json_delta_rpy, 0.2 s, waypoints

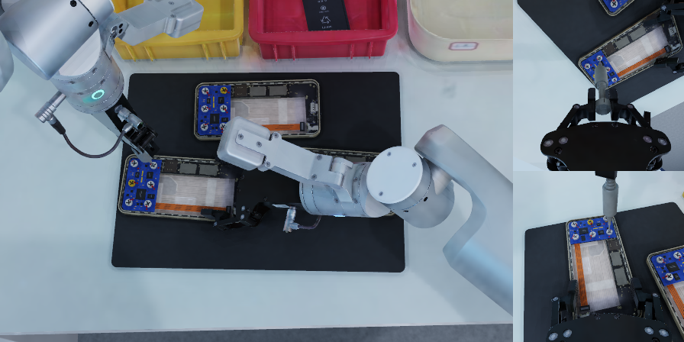R 414 121 24, 17 83 -54, 98 -20 1, 63. L 442 212 116, 1 -1 -100, -60 -80 0, 15. Camera 154 -1 861, 32 9 -94, 4 -100 -8

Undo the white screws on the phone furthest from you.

{"right": {"position": {"x": -1.0, "y": -1.0, "z": -1.7}, "rotation": {"roll": -0.4, "pitch": 0.2, "yaw": -0.2}, "grip": 0.89}, "left": {"position": {"x": 0.1, "y": 0.8, "z": 5.8}, "rotation": {"roll": 0.5, "pitch": 0.1, "yaw": 3.7}, "grip": 0.00}}
